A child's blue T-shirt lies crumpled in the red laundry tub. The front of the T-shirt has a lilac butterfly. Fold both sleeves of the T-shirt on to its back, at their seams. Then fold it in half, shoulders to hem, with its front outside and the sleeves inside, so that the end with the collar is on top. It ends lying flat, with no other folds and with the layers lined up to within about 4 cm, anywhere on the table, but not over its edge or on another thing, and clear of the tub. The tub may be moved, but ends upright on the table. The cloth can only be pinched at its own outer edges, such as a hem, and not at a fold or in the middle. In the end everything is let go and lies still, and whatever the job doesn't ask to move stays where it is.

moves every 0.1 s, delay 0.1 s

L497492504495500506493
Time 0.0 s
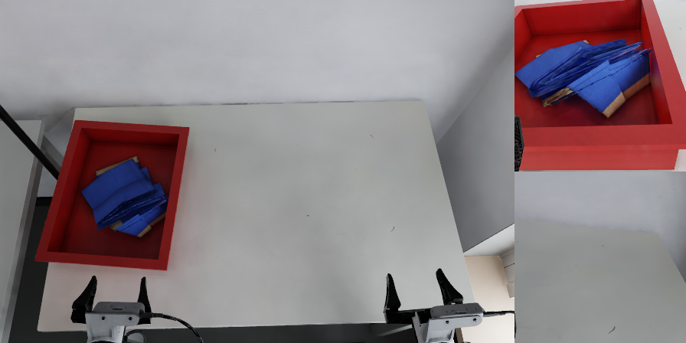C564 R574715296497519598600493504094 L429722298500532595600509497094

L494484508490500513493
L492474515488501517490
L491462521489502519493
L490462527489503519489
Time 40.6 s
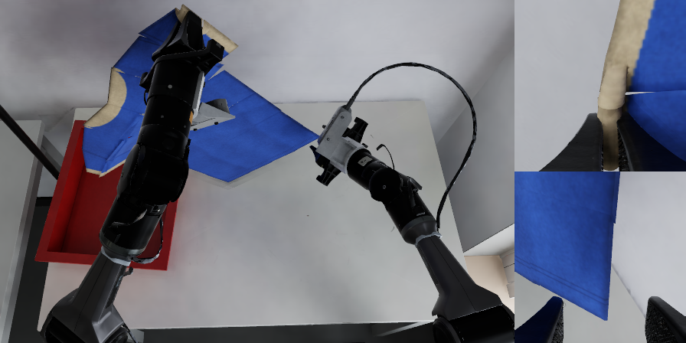C564 R532700365458554573554450568045 L476610363514493599426565515012

hold
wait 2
R497504504
R494507507
R492509509
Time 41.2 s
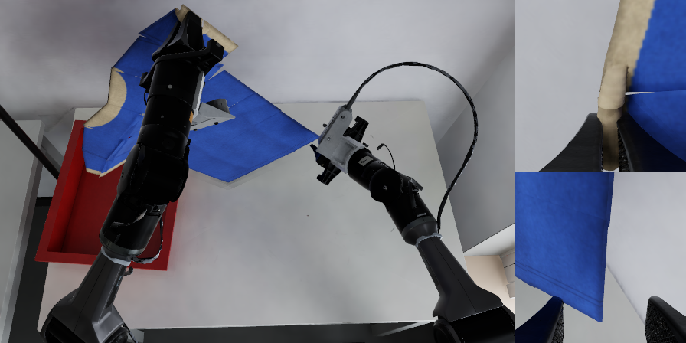C564 R532700365459554574554450567045 L476610363514493599426565515012

R492511509
R493511508499500500489
R494510507499500500489
R495509508499500500494
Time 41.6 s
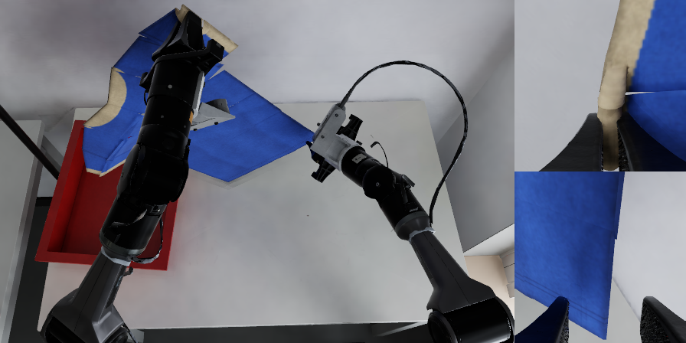C564 R530702368459554574554449567038 L476610363514493599426565515012

R495508508
R495508507
R496506505499500501466
R498504503499500501466
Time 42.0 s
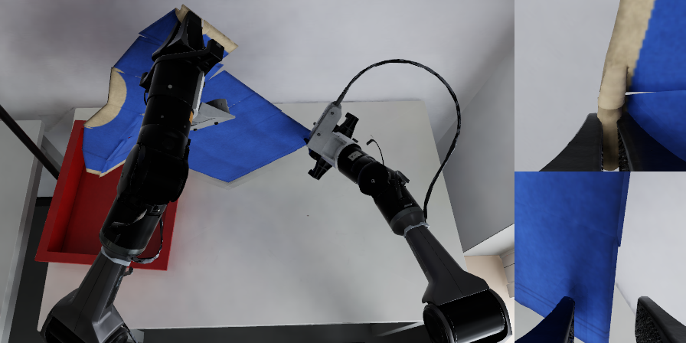C564 R529704370459554574554449567027 L476610363514493599426565515012

R499503501499500501481
R499502501499500500488
R499503501499500500488
R499503501499500500488
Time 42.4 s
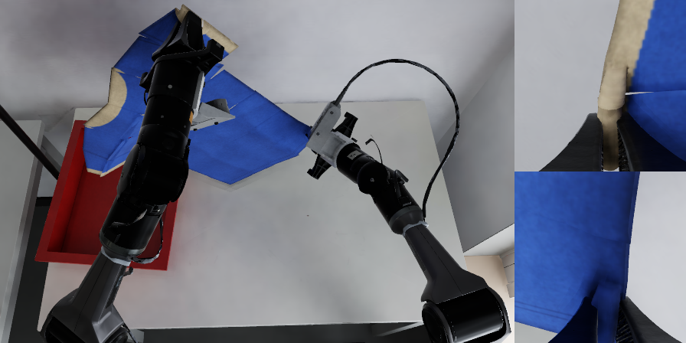C564 R528704370459554574554449567014 L476610363514493599426565515012

R499503500
R499502500
hold
hold
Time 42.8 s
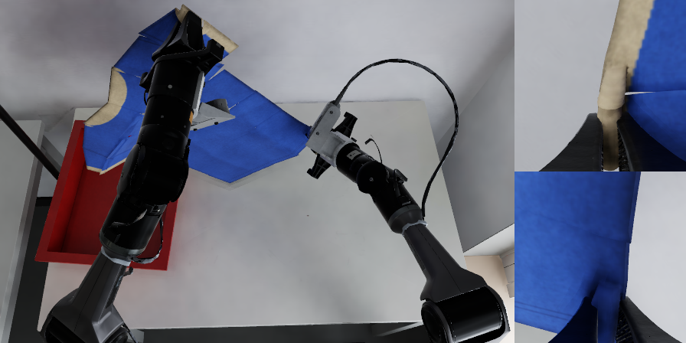C564 R528704370459554573554450567013 L476610363514493599426565515012

hold
hold
hold
hold
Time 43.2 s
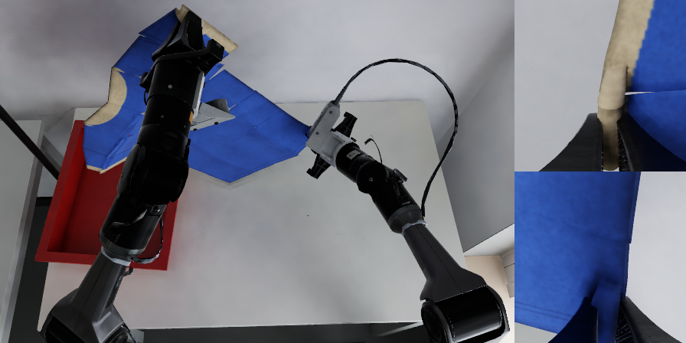C564 R528704370459554573554450567013 L476610363514493599426565515012

hold
hold
hold
hold
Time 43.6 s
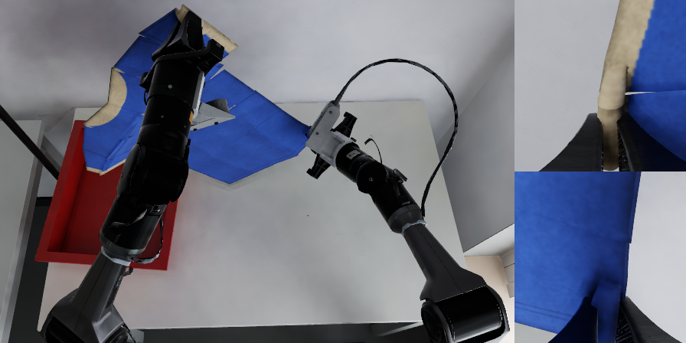C564 R528704370459554573554450568013 L476610363514493599426565515012

hold
hold
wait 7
R508496487501500497490 L499501495498501498490
R515492475501501494490 L499502491497502497490
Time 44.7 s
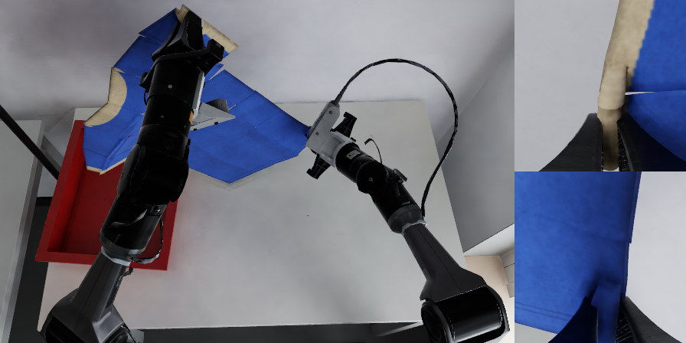C564 R528704370459554573554450568013 L476610363514493599426565515012

R520489466502501492490 L499503487496503496490
R524487464503501491490 L500505485495504495490
R526490464503501491490 L501507484495505494490
R527492465503501491490 L502508484494505493490
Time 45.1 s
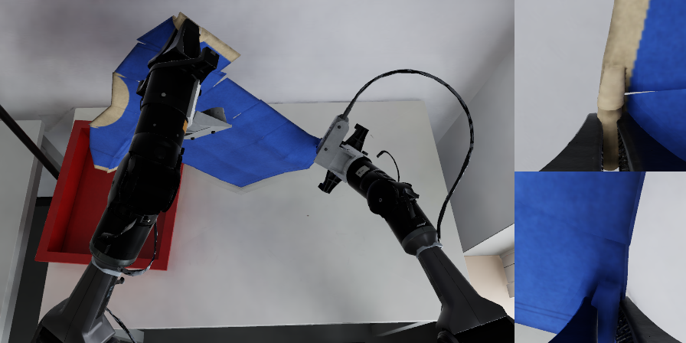C564 R535700358464556574548443566013 L475610358518495598429568516012

R530494467503502490490 L504509485494505493490
R532495469504503489490 L506509485494505493490
R533496470504504489490 L506510485494505493490
R533496471504504489490 L507512485493505493490
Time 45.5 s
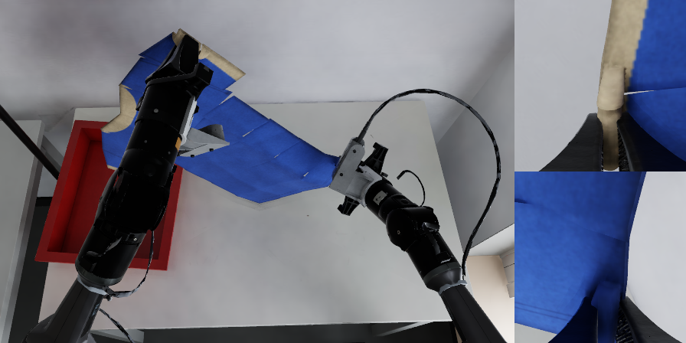C564 R543696347470556577543436564013 L475611353522498598434573516012

R534496472505504489490 L508514485493505492490
R533496474505505490490 L509515486493505492490
R532493476506505491490 L510517486492505492490
R531491477506506492490 L511518486492505493490
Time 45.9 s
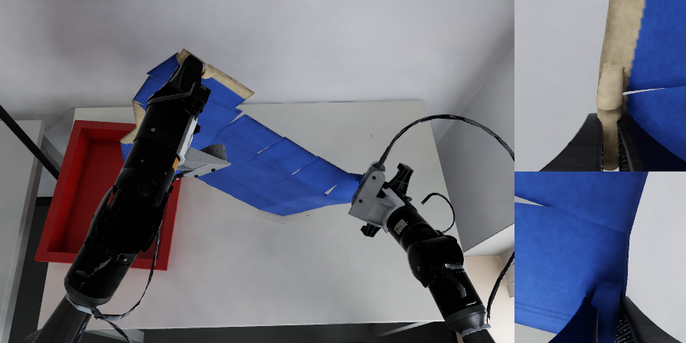C564 R553692336478554581538428558013 L477614346527501596441579515012

R530489477507506492490 L511519486492505493490
R528486478507506495490 L511522487491505493490
R525483480508506496490 L512524487490505493490
R523481481508506497490 L513524488490505493490
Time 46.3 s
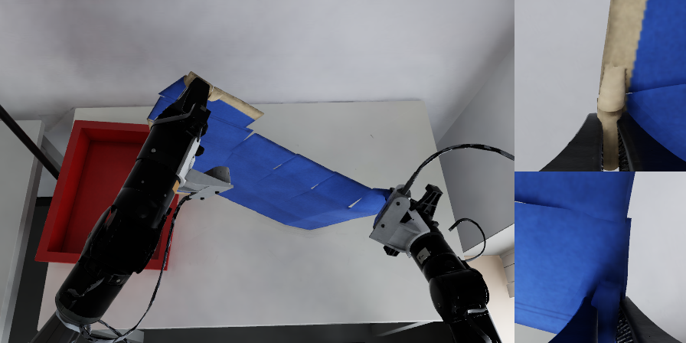C564 R562684326486548587538421549013 L479618340533505594448584513012

R522482481508506497490 L514526488489504494490
R524483481507507496490 L514529487489503494490
R523485481506507495490 L513530487488502495490
R524487480506507493490 L511531488489500496490
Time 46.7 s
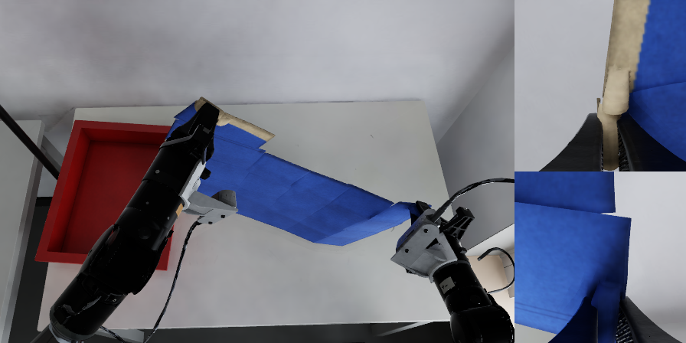C564 R569675316493538592540416538013 L483624334538511592455589508012

R525487480505508491490 L510530487489499497490
R525487480505508489490 L509531487489499497490
R523487479504508488490 L508530487490497497490
R523487478503509486490 L506529487491496497490
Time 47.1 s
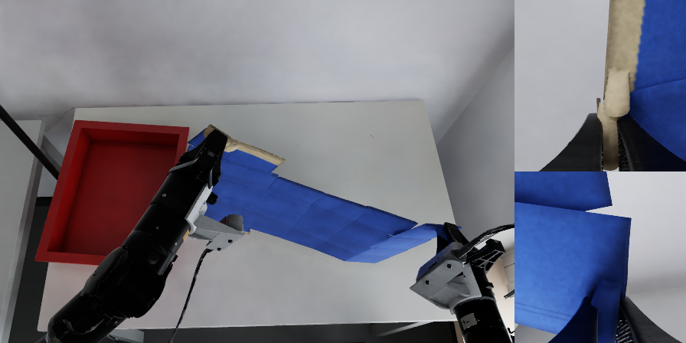C564 R577669304503530595537411527013 L485630327541517590461592500012

R521487479503509486490 L505528489492495497490
R518487479502509484490 L503525489494494497490
R514487482501508484490 L503522490496494497490
R509489487500506486490 L502519493497493498490
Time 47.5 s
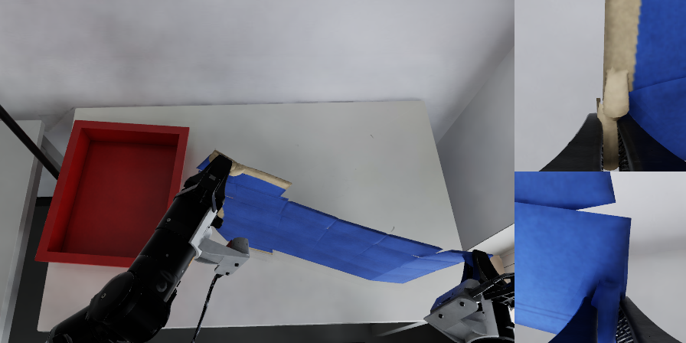C564 R584664290518522596523404518013 L486636320541519589469595494012

R508492496499504491490 L501515497498493500490
R507494500498504492490 L501513499499493501490
R506494502498503493490 L501512500500494501490
R506494503498503492490 L500512500500494502490
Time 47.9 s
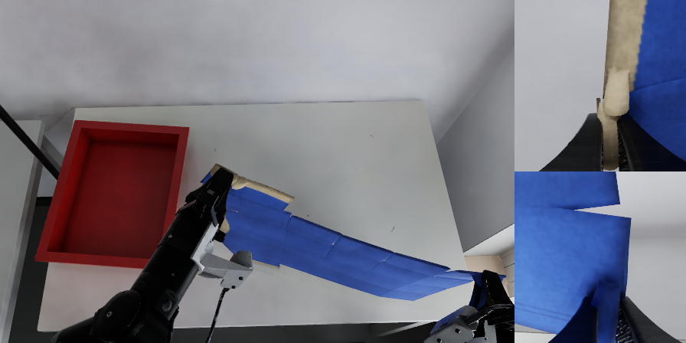C564 R584661284523519595515402516013 L487637317541518590474596492012

R506494506498503494490 L500511501500494502490
R506495508498503495490 L500511502500493503490
R506495509498502496490 L500511502500493503490
R506495509498502496490 L500511503500493503490
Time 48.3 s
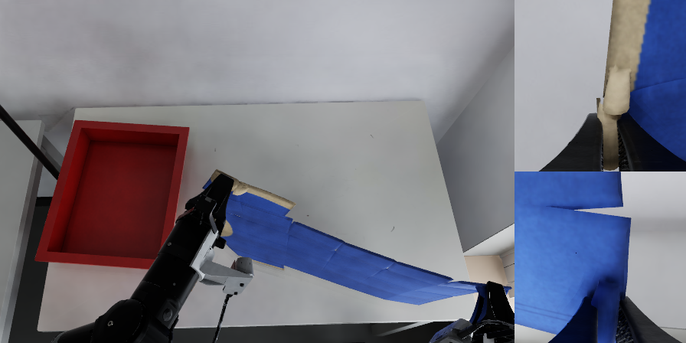C564 R584660280527517595508401515013 L487638315541516590478597492012

R507495510498502496490 L500511503501493503490
R508496511498502497490 L500510503501494504490
R508497514498501498490 L500510504501494505490
R508497516497501499490 L499510506500494506490
